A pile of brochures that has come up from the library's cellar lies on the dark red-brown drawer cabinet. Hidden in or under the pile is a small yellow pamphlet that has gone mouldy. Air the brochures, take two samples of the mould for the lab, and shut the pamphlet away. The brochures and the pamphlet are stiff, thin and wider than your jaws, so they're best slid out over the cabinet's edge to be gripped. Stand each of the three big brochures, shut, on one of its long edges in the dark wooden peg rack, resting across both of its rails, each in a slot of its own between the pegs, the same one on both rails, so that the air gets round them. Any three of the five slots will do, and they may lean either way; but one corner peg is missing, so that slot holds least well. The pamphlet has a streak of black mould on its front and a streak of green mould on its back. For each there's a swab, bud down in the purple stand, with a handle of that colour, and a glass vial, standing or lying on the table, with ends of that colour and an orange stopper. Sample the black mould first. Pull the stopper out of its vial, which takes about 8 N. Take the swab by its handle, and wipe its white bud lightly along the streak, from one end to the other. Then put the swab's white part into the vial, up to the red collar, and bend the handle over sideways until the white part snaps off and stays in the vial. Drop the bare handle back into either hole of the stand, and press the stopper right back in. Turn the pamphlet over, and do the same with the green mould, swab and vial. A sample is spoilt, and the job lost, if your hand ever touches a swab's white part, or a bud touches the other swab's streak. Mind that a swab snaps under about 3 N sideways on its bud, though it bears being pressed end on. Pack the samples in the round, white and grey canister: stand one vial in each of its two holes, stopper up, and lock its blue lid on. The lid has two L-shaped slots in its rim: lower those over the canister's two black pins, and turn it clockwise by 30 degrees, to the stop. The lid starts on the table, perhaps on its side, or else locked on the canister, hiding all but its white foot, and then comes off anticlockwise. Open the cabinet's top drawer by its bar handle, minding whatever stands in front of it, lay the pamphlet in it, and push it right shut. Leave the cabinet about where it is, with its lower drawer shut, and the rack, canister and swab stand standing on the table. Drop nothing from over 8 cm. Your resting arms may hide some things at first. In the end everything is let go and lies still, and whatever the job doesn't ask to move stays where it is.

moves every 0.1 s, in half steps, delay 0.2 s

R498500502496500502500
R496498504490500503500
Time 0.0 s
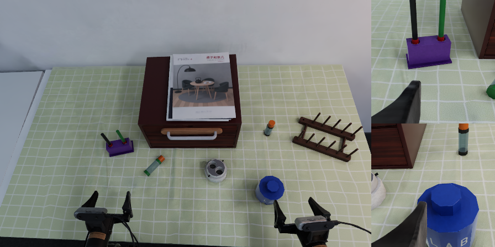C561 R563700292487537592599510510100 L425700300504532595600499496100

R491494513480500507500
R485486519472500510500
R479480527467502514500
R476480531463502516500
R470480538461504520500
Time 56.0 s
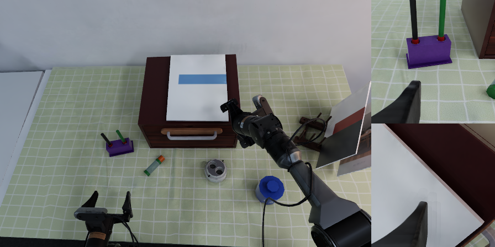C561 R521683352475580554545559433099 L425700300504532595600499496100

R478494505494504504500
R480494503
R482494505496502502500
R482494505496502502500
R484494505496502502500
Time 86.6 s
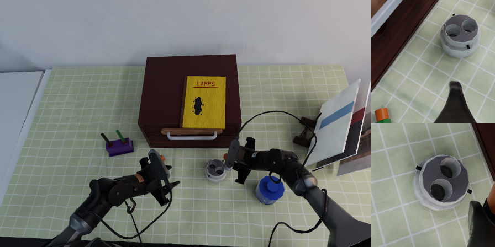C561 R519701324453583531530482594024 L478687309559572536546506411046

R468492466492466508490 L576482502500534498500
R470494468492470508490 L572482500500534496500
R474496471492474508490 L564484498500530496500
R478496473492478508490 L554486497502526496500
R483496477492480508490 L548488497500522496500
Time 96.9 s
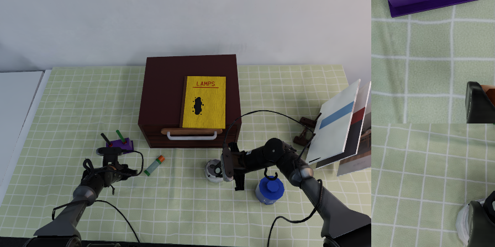C561 R509697313436577503492490599024 L423724326502592540600498498021

L480524503500492502490
L484520501500494502490
L488518499
L490518499
L492520498
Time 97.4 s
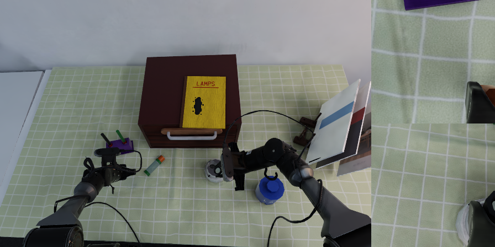C561 R509697313436577503492490599024 L421728327500592539600498504021

L492516498
L494514498
L494512498
L494510496
L494508496
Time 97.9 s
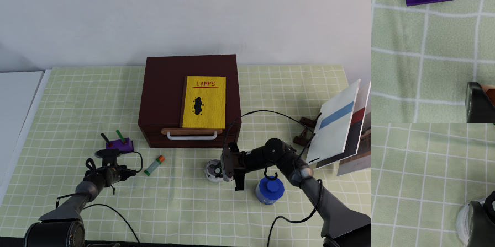C561 R509697313436577503492490599024 L420730327499592539600499504021

L494506496
L494504496
L494504496
L496506496
L496506496
L496504496
L496504496
L494504496
L494504496
L496506496
L496506496
L496504496
L494504496
L496506496
L496506496
L496504496
L494504496
L496506496
L496506496
L496504496
L494504496
L494506496
L496506496
L496504496498500500524
L496504496500500500524
L496506496498500502518
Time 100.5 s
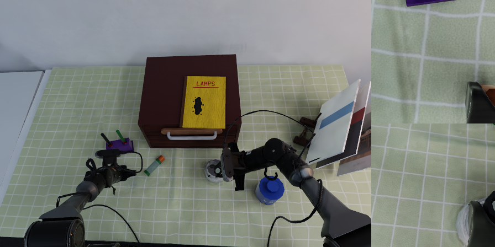C561 R509697313436577503492490599024 L420731328499592540600499504023

L494504496
L494504496
L494504496
L496504496
L496504496
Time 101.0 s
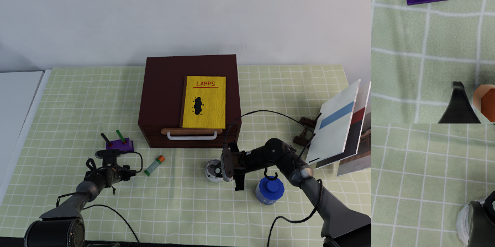C561 R509697313436577503492490599024 L420731327499592539600499505043

L496504496
L494504496
L494502496
L496492496
L496480496
L494456494
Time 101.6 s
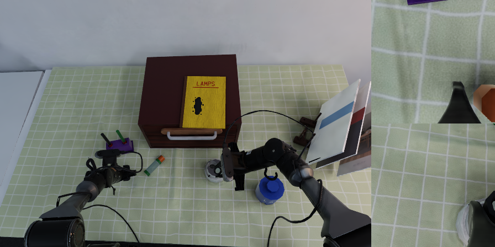C561 R509697313436577503492490599024 L420731327499592539600499505043

L492432498502498500500
L488412495504496500486
L483402489504494502487
L474402501502492502493
L467408518500490502500
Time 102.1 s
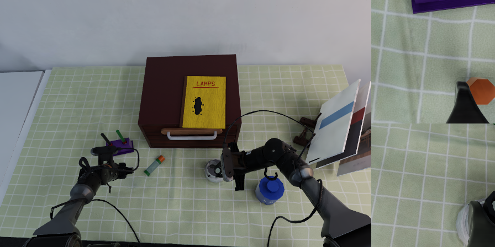C561 R509697313436577503492490599024 L420721327499592539600498506034

L462428542498490502500
L461446556498490502500
L465464560498492502500
L469476552498494502500
L472482544498494502500
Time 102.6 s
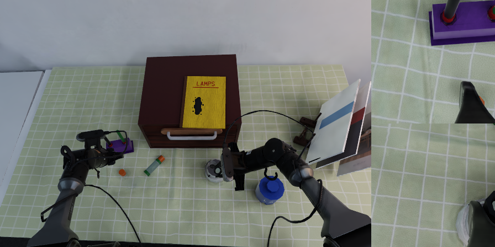C561 R509697313436577503492490599024 L414705334497592540599498511030

L474484536498494502500
L478488529
L479490523
L481492519
L483492515
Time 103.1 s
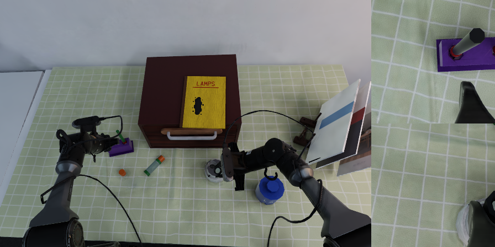C561 R509697313436577503492490599024 L411702343496592539599498514030

L485492513
L485492513
L485492515500498502500
L487494511
L488496505
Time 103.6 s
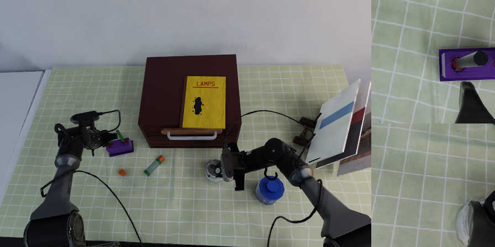C561 R509697313436577503492490599024 L409700347496592539599498515030

L488496501
L490498499
L490498499
L490498499
L490498499
L490498499
L490498499
L492498498
L496498500
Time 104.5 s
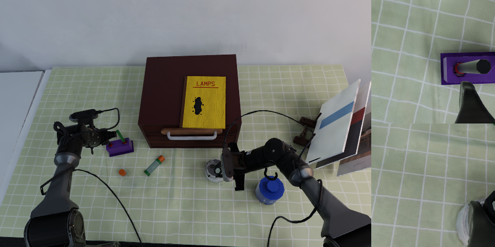C561 R509697313436577503492490599024 L408700348496592539599498516030

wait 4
L498504502
L498508504
L499518512
L499524520
L499530526500500502500
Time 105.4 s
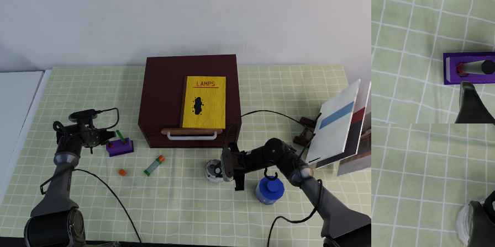C561 R509697313436577503492490599024 L408701348495592538599498516030

L500532530
L500528530
L502524530
L503516522
L503508518
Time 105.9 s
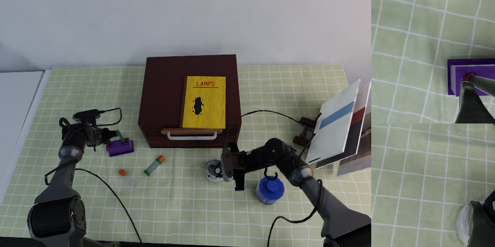C561 R509697313436577503492490599024 L407708352494593536599500516030

L505502512
L505498510
L504498508504500500470
L504498508504500500470
L504498508504500500485
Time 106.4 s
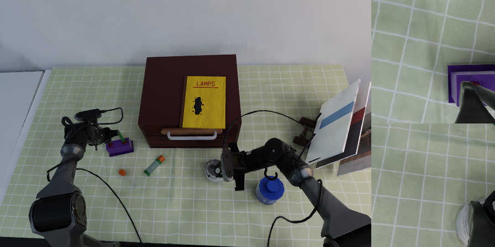C561 R509697313436577503492490599024 L406710354494593536599500516023

L504498508504500500490
L504498508504500500491
L504498506504500500490
L504494506
L504490504
L502476500
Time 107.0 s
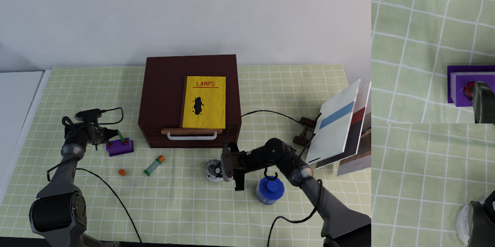C561 R509697313436577503492490599024 L406710354494593537599500516010

L502462498
L502448496
L502436492500500500491
L501434488
L501434486
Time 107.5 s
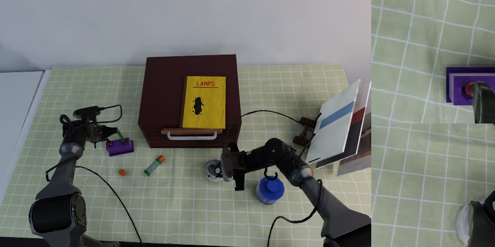C561 R509697313436577503492490599024 L407705355494593537599500516010

L501434486
L501432488
L509422481504502500491
L517414475510504501491
L517424475510504503491
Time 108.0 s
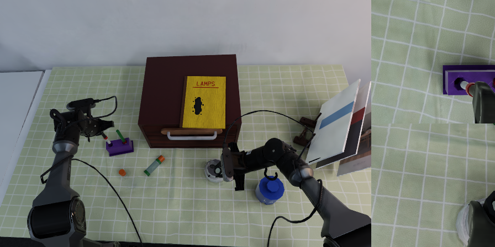C561 R509697313436577503492490599024 L407693354495593537599500515010

L527424472514508503491
L530424466516510503491
L536418462518510505491
L526440470512508503491
R500494504500502502490 L530444470514510503491
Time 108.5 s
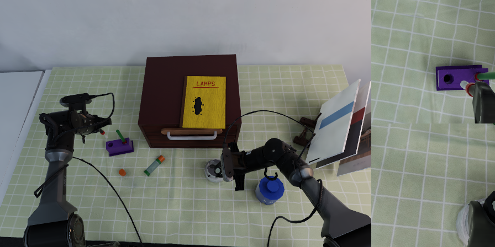C561 R509697313436577503492490599024 L411678350494589546599500512010

R498488508500506504490 L536438468516512503491
R499482512500508506490 L542430464520514503491
R497458526501518514490 L566428462520522505491
R500436544503528520490 L586430465522530505491
R501424552503532524490 L593442471520532505491
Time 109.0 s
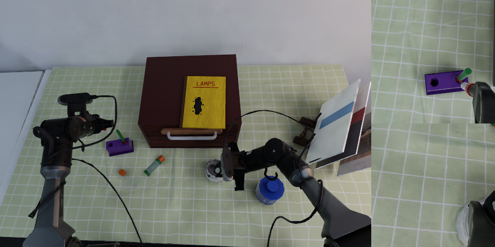C561 R508696314435576503494490599024 L419665346497582557600501504010

R501424554503532524490 L587450475518530503491
R501426552503530522490 L583454481518528501491
R501426552501528522490 L581454485518526499491
R501426554501528524490 L581452485518526499491
R501424554501528524490 L581452485518526499491
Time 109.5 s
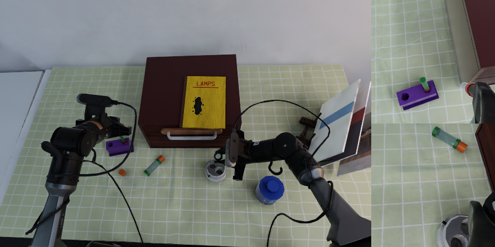C561 R508684322427567516514491599024 L438656341508576565598505481010

R502444540503520518490 L553462487514518499491
R503450546503518516490 L553462487514516497491
R505450556501518518490 L561460487516520495491
R506444568499522520490 L575456486518524495491
R505464554499518516490 L554464491514516495491
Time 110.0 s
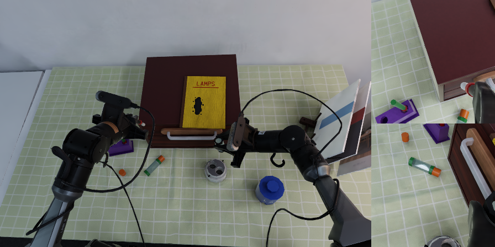C561 R508673330423557527528493596024 L453650340519571568594507466010

R503474562499514512490 L556470493512516497491
R504478578499514512490 L564474494510516497491
R507476590497514514490 L576478496512518495491
R507484586497514514490 L578496506510516495491
R506490578497510512490 L579514516508512496491
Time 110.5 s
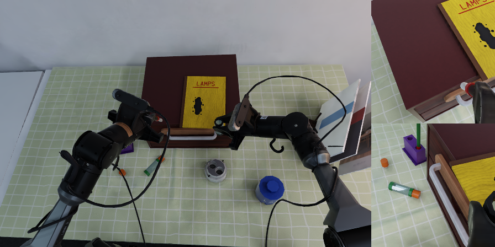C561 R508666342421550534538496593024 L467644338530565570588509454010

R506494568499508510490 L571522518506508498491
R505502548498506508490 L559528521504506498491
R504506528498504506490 L547532519
R503508518 L537532516
R503506516 L531530512
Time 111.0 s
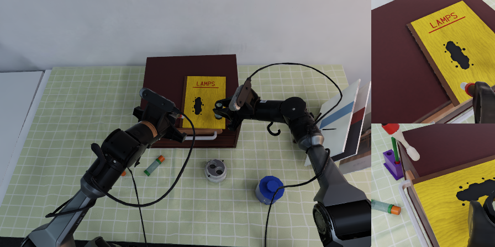C561 R509666355420546538543500590024 L481648341537561570584510447010

R505508516 L525524511
R505506514 L521520509
R505506512 L516516507
R505506512 L514516505
R505508510 L514514505
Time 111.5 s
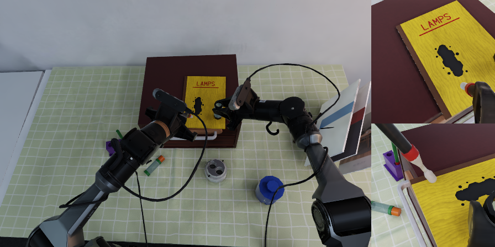C561 R508667356419546538543502590024 L487653343537561570584510447010

R505510510 L514514505502502500491
R505512510 L512514505
R505510510 L508510502
R507510510 L506508500
R507508510 L504506498
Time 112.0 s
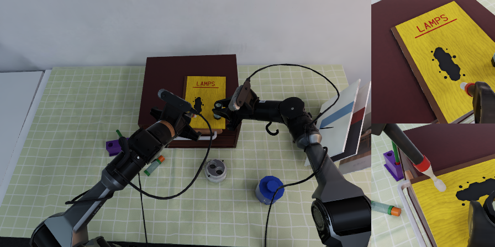C561 R508667356419545537543501590024 L490655345538560570584510447010

R505506512 L502506498
R505506512 L502506498
R507506512 L502504500
R507504512 L500504498
R505504510
R505504510
R507504512
R505504510
R505504510
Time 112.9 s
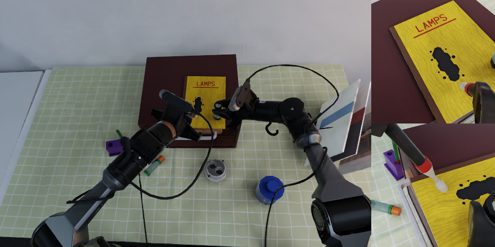C561 R508668356419545537543501590024 L490655345538560570584510446010

R505504510
R505504510
R505504510
R505504510
R504504508
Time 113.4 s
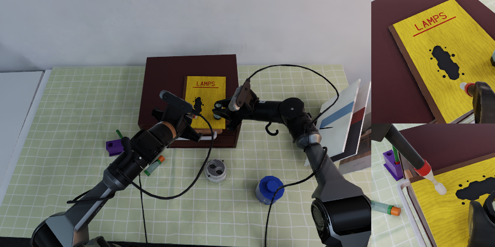C561 R508668356419545538543501590024 L490656345538561570584510446010

R504500504
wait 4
R500500500 L500500502
R500502500 L500504504
R500506500 L500512508
R500510500 L501518512
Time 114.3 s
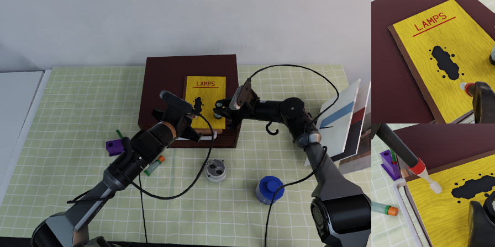C561 R509669357419545538544502590024 L490656345538560570584510446010

R502516500498502498490 L499522514
R502520500 L499526516
R502520498 L497528516
R500522498498500496490 L495528514
R500524496 L495526514496498502491
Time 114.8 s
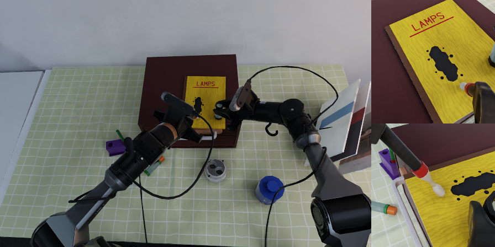C561 R509670357420545539544501590024 L491658345539559570583510445010

R502528496496498496490 L497522512
R502530496496498494490 L497522512494498504491
R502530496494498494490 L497522514494498504491
R502530496494500494490 L497522518494498504491
R502530496494500494490 L497522524494498504491
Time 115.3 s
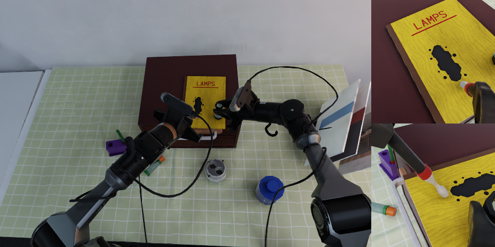C561 R509670357419544539544501590024 L490660346539559571583510446010

R502530496494500494490 L500520530494498504491
R502530496494500494490 L500520532494498504491
R502530496494500494490 L500522536494500504491
R502528496494500496490 L500522536492500502491
R502528498494498496490 L502522536492500502491
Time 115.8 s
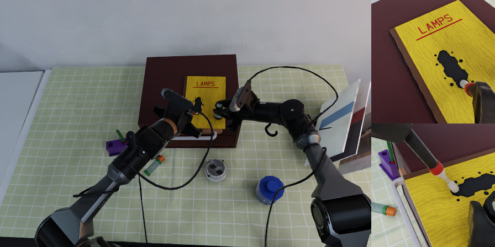C561 R509670357420544539544501590024 L490660350538559571584511446010

R502528496494498496490 L502522536492498502491
R502528496494498496490 L500522536494498504491
R502528498494498496490 L500522536492498504491
R502526496494498496490 L500524536492500504491
R502528496494498496490 L498524536492500504491
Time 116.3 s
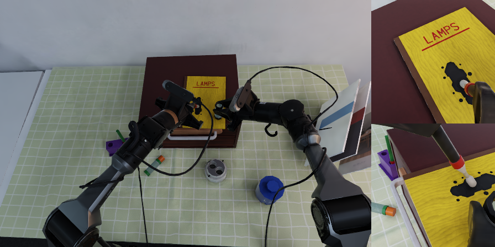C561 R509670357420544540545501590024 L491660357538559571584511446010

R502528498494498496490 L498524534492498504491
R502528498494500496490 L498524534492498504491
R502528496494498496490 L498524534492498504491
R502526496494498496490 L498524534492500504491
R502528496494498496490 L498524532490500505491
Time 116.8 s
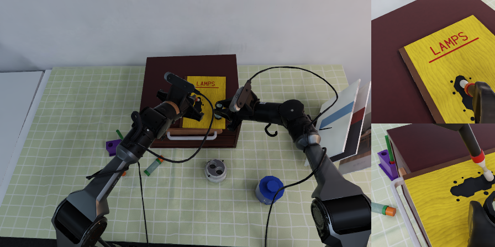C561 R509670357420544540545501590024 L492660363538559571584511446010

R502526496494498496490 L498524530490500503491
R502526496494498496490 L497524524492498502491
R502528496494498496490 L497524518492498502491
R502528498494498496490 L497516514492500504491
R502528498494498496490 L497508512494500504491
